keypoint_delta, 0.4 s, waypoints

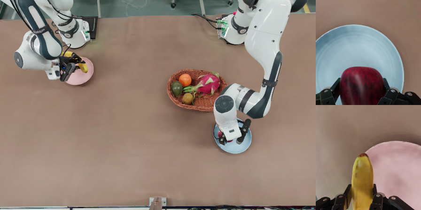R -481 977 628, 41 80 43, -61 59 -53, 35. L 343 1007 200, 31 94 -16, -48 1 -88, 69. Camera 1045, -2 94 35, 100 2 0

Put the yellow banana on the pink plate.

R497529492483516484527476519 L498503498517499534478501463
